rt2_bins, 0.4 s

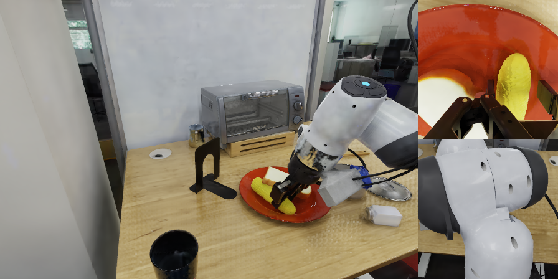R 513 70 35, 34 -5 -94, 21 98 2, 55. Camera 306 533 433, 66 -63 -41, -70 -72 -3

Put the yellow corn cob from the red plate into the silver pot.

0 128 128 128 128 127 128 95
